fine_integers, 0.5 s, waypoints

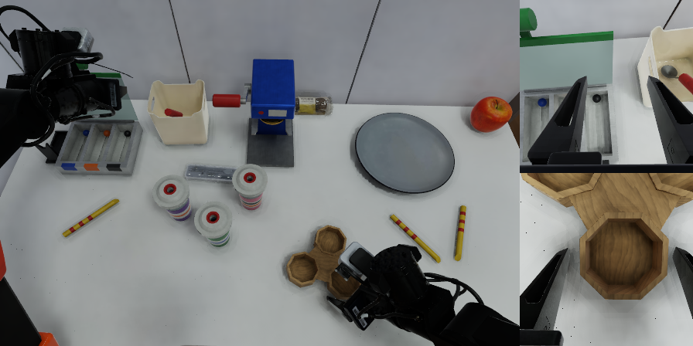R 192 -156 20, 40 40 -83, 71 -70 1, 82. L 512 308 184, 77 -4 -63, -6 -100 -1, 49. Camera 56 0 656, 50 2 -86, 3 -100 0
19219,-15644,1998,-25912,-10823,-8048,8162,51211,30760,18401,28181,-880,13392,4942

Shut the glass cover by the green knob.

19200,-15596,1884,-25885,-10826,-8032,1837,52823,38365,19614,27366,90,15524,5004
